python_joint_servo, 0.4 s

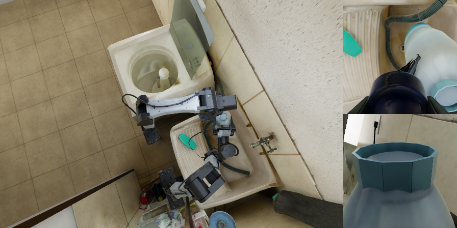R joints 17 114 43 70 -48 -15, 395 61 328, 42 91 -1, 88 -41 25, 75. L joints -16 93 100 -84 0 -106, 314 100 416, 22 -7 -97, 98 1 22, 45. Camera 80 9 1233, 8 19 -98, 93 -37 0
right.servo_j([0.288, 1.991, 0.753, 1.225, -0.840, -0.266])
right.gripper.move(0.075)
left.servo_j([-0.283, 1.622, 1.743, -1.460, 0.005, -1.847])
left.gripper.move(0.045)

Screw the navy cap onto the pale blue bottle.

right.gripper.move(0.040)
left.servo_j([-0.334, 1.647, 1.813, -1.480, 0.024, -1.876])
left.gripper.move(0.035)
